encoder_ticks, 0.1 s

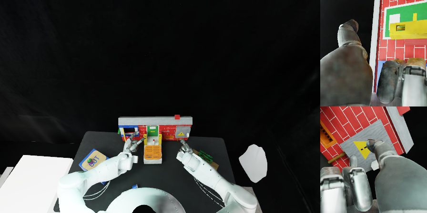R joints 58 -52 17 93 34 -45 11, 578 -208 153, 85 53 -2, -11 20 97, 30, tips -52 -72 199, -50 -112 199, -26 -72 102, -8 -80 92, 10 -88 83. L joints 64 -39 0 80 0 -35 29, 578 82 184, 53 -84 13, 76 41 -50, 99, tips -59 43 194, -62 159 193, -23 77 100, -6 82 90, 13 89 80. Camera -47 -36 1183, 68 -1 -73, 2 -100 3
2704,1459,2239,3111,2431,1538,2172,30,-52,-72,199,-50,-112,199,-26,-72,102,-8,-80,92,10,-88,83,2771,1607,2046,2963,2047,1649,2379,99,-59,43,194,-62,159,193,-23,77,100,-6,82,90,13,89,80

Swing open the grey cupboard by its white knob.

2693,1463,2323,3072,2580,1463,2161,31,-52,-72,199,-50,-112,199,-26,-72,102,-8,-80,92,10,-88,83,2771,1607,2046,2963,2047,1649,2379,99,-59,43,194,-62,159,193,-23,77,100,-6,82,90,13,89,80
